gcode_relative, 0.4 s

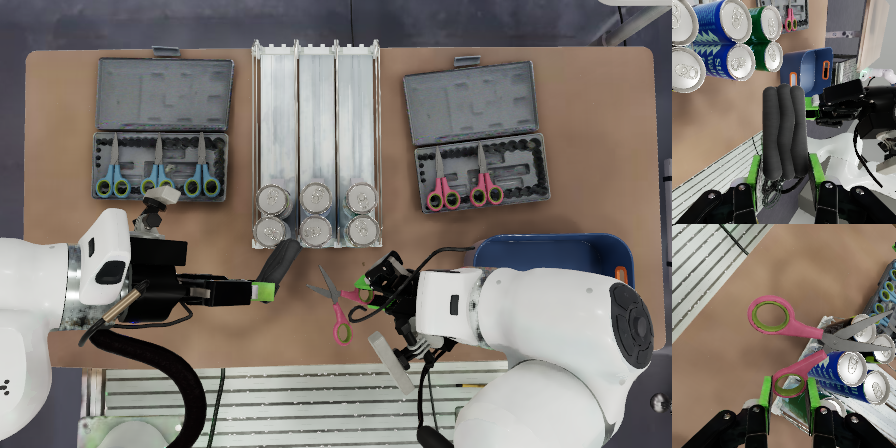R 371 -66 199, 0 57 -82, 80 50 34, 33. L 383 89 268, -9 -81 -58, -2 -58 82, 43. Camera 442 1 856, 5 -3 -100, -1 -100 3

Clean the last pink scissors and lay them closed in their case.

T1 G91 G1 X0.2 Y0.1 Z-0.6 A0.0 B0.0 C0.0 S0.3
T2 G91 G1 X-101.7 Y2.6 Z-3.2 A0.1 B-0.1 C0.0 S2.5
